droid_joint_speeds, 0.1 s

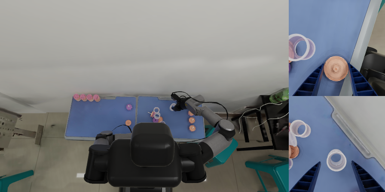R joints -40 -64 54 -86 103 -47 67, 416 -261 105, 25 29 -92, 75 -66 0, 65. L joints -29 15 -78 -91 -166 -53 -104, 185 -130 17, 16 -48 -86, -95 -31 0, 50. Camera 19 -4 1364, 36 0 -93, -1 -100 -1

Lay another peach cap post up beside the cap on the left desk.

[0.00, 0.00, 0.00, 0.00, 0.00, 0.00, 0.00, 0.36, -0.08, 0.13, 0.09, -0.60, 0.08, -0.53, -0.07, 0.91]
